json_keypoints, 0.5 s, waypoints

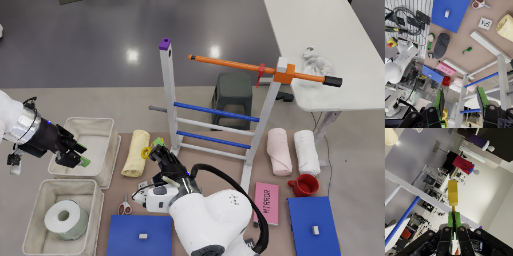R 425 82 508, 90 37 -23, -2 54 84, 5. L 397 295 492, -1 -50 -86, 87 42 -25, 55. Camera 3 -10 1233, 55 0 -84, -1 -100 0
{"right": {"points": [317.3, 37.1, 535.6, 425.4, 75.1, 497.7, 425.0, 89.0, 519.1]}, "left": {"points": [397.6, 354.8, 596.2, 429.1, 310.3, 483.0, 364.0, 279.0, 501.8]}}

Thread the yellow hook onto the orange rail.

{"right": {"points": [361.1, 24.4, 546.4, 472.0, 57.7, 513.4, 474.6, 62.3, 532.9]}, "left": {"points": [398.6, 355.4, 596.1, 430.0, 311.2, 482.8, 365.3, 279.8, 501.5]}}
